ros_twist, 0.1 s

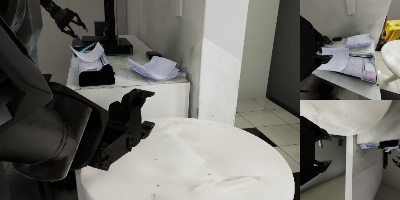R 306 -150 212, 70 72 0, 0 -1 100, 70. L 175 551 299, 69 23 -69, -70 -5 -71, 36. Camera 164 -751 462, 22 91 -35, 97 -23 0

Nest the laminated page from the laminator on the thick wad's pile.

right_twist: {linear: {x: 0.000, y: 0.000, z: 0.000}, angular: {x: 0.00, y: 0.00, z: 0.00}}
right_gripper: {position: 0.071}
left_twist: {linear: {x: -0.130, y: 0.053, z: -0.039}, angular: {x: 0.00, y: 0.00, z: 0.00}}
left_gripper: {position: 0.037}
